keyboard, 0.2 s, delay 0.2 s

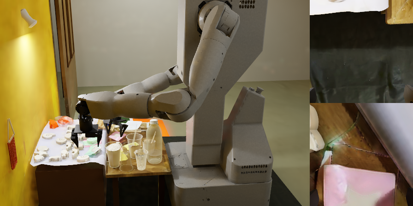R -238 896 1923, -11 97 -20, -88 0 48, 88. L -307 738 1464, -1 98 17, 100 0 6, 89. Base. Camera 940, 0 34 94, 100 0 0

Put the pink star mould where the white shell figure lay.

R> d3 f9 s1 x16
